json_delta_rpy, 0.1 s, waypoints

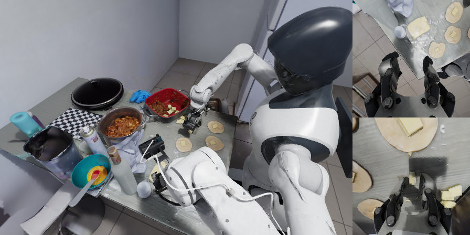R 413 -40 274, 5 32 -95, 99 -16 0, 32. L 383 384 528, 42 -27 -87, -55 -84 -1, 51. Camera 265 591 1045, 25 -65 -71, -93 -36 0

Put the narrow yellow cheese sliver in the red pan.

{"right": {"position": {"x": -0.1, "y": 1.1, "z": -1.6}, "rotation": {"roll": -0.1, "pitch": 0.0, "yaw": -0.1}, "grip": 0.00}, "left": {"position": {"x": 0.1, "y": -0.5, "z": -0.4}, "grip": 0.41}}
